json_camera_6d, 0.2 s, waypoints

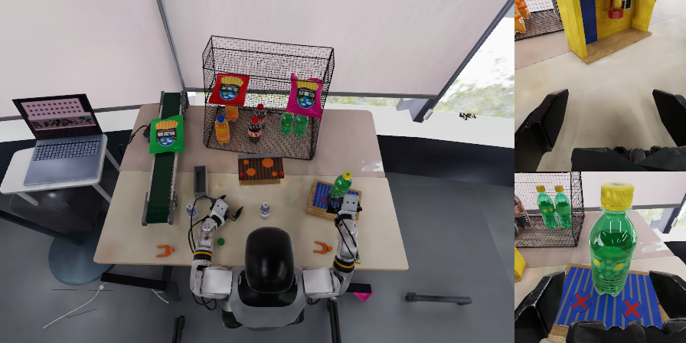R 311 89 1070, 9 -64 76, 99 11 -3, 82. L -101 128 1198, 53 -54 65, 83 51 -24, 82. Camera 1126, 2 -51 -86
{"right": {"position": [0.311, 0.089, 1.070], "rotation": [0.063, -0.758, -0.650, 0.994, 0.109, -0.030], "gripper": 0.082}, "left": {"position": [-0.101, 0.128, 1.198], "rotation": [0.204, -0.666, -0.717, 0.826, 0.511, -0.239], "gripper": 0.082}}

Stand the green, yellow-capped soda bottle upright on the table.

{"right": {"position": [0.319, 0.084, 1.074], "rotation": [0.060, -0.768, -0.637, 0.992, 0.117, -0.047], "gripper": 0.082}, "left": {"position": [-0.101, 0.128, 1.198], "rotation": [0.204, -0.666, -0.717, 0.826, 0.511, -0.239], "gripper": 0.082}}
